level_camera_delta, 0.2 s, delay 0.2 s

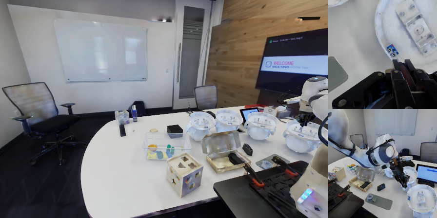R 971 386 816, 35 91 21, 94 -34 -11, 14. Camera 655, 1 35 94, 100 -3 0

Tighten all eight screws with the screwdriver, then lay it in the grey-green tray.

R501504503500501501486
